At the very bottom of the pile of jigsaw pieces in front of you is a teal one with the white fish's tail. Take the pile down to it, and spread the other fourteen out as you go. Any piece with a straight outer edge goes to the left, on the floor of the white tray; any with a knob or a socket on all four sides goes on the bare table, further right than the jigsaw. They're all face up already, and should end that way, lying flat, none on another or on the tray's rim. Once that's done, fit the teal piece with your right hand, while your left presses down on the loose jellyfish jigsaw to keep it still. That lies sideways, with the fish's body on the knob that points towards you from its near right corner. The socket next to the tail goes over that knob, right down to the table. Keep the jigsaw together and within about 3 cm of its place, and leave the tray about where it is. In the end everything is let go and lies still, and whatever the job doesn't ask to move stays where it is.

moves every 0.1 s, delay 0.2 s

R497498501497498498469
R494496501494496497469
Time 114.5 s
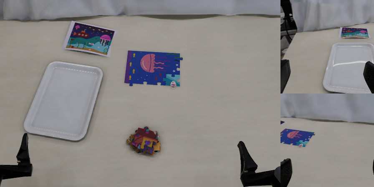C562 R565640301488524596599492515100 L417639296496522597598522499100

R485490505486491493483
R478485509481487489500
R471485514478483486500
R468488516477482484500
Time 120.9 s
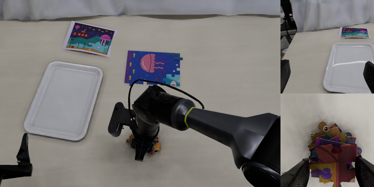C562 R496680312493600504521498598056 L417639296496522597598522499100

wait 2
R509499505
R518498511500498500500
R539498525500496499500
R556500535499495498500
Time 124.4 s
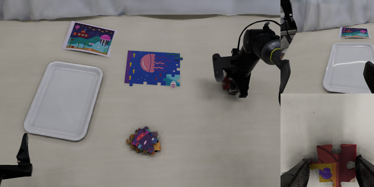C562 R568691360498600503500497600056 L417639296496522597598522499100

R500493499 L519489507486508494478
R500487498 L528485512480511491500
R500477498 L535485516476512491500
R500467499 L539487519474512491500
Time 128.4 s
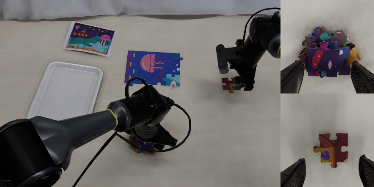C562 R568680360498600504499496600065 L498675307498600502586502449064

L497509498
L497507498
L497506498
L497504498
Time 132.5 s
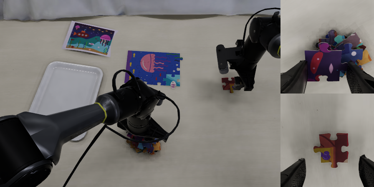C562 R568680360498600504499496600065 L491673312501600501587500450053

L433503550501492499500
L434503549500492499500
L434504549500492499500
L435505550499493498500
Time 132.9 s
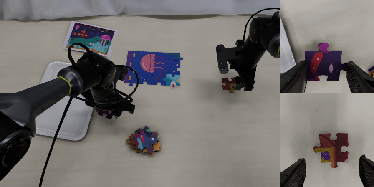C562 R568680360498600504499496600065 L469673330501600501591499459053

L435506550499493499500
L434507549499493499500
L440509543499493499500
L446512538498494499500
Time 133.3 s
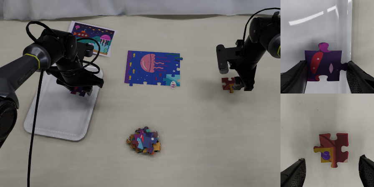C562 R568680360498600504499496600065 L447672348503600503595498468053

L463520528498496499500
L476527519499497499500
L490528508
L498526503
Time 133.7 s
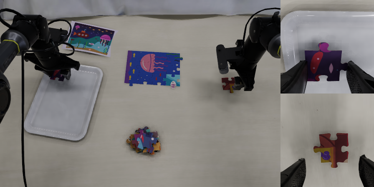C562 R568680360498600504499496600065 L430676361504600503597497475053

L502519503
L502515501
L501513498
L501511497
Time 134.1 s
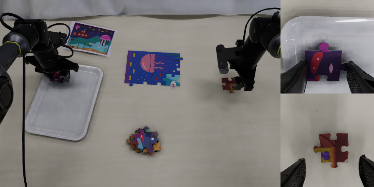C562 R568680360498600504499496600065 L429681362504600503597497475053

L501510497
L501509498
L501509498
L501508498
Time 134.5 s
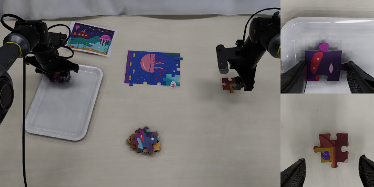C562 R568680360498600504499496600065 L429682362504600503597497475053

L500505498
L500502499
hold
hold
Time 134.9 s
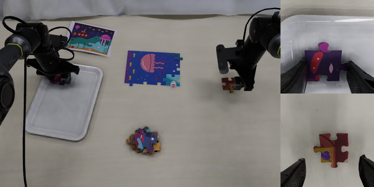C562 R568680360498600504499496600065 L429684362505600503597496476053

R490498495500501501500 L500500500500500500514
R481497490501503501500 L500500500500500500509
R460498476501506502500 L499494499
R443499464500508502500 L497487499
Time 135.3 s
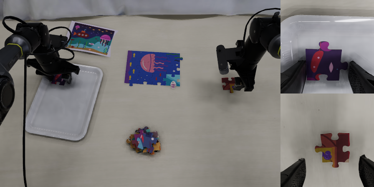C562 R568679359498600503500497600065 L429684362505600503597496476060

R433500458500510503500 L498478498
R430500456500511503500 L498468499
R431500456501512503500 L498467500
R431500456501512503500 L498471502
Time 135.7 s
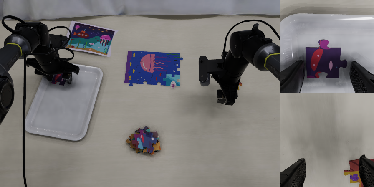C562 R551679346498600502507498600065 L429682361505600502597496475062

R431500455500513504500 L497479502
R431501454500513504500 L497485502
R431501454500513504500 L497488502
R431501453500513504500 L497489503
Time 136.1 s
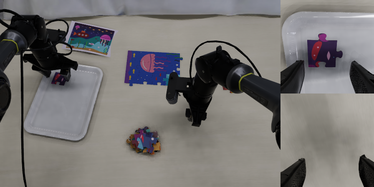C562 R530679331497600503519498598065 L429677361505600502597496475062

R438500458500512503500 L497489503
R444501462500511503500 L497489503
R459501474500508503500 L498491502
R470502484500506502500 L498494501
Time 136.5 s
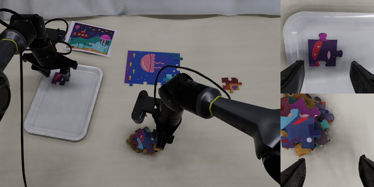C562 R509679316496600503530498595065 L429676361505600502597496475062

R481507493500503502500 L499497500
R489511497 L499499500
R493511500
R494510499
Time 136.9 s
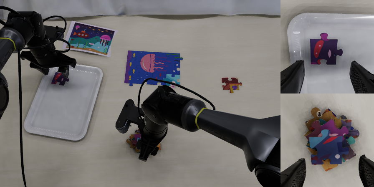C562 R501679311494600504535498594065 L428674361505600503597496475062

R496508497
R496507497
R496506497
R496505497
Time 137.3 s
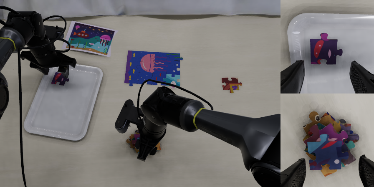C562 R501680311494600505535498594065 L428674361505600503597496475062

R496505497
R496505497
R497504498
R498502499
hold
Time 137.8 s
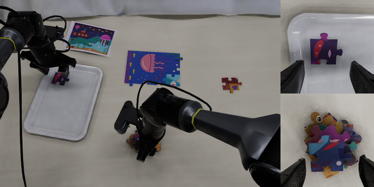C562 R500681311494600504536499593065 L428674361505600503597496475062

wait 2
R499502500500499499500
R499504500
R499506500
R499506501
R499505502
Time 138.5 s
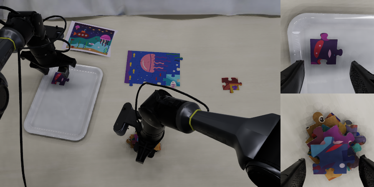C562 R500683310494600503535499594065 L428674361505600503597496475062

R500504501
R501503500
hold
hold
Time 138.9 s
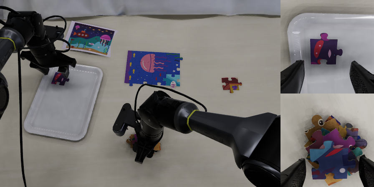C562 R499684311494600503535499594065 L428674361505600503597496475062

hold
hold
R501500500500499499483
R501500500500499499483
R500500500500499500492
